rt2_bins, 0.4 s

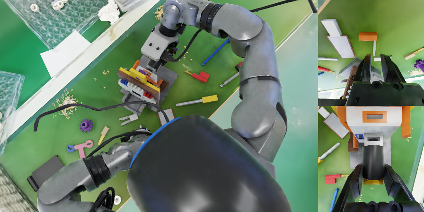R 284 -167 96, -12 47 -88, 97 26 1, 33. L 163 14 52, 23 -11 -97, 48 88 1, 18. Camera 91 14 765, 14 -13 -98, -69 -72 0

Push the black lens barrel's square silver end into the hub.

0 125 136 128 129 128 129 255 128 128 128 128 128 128 200
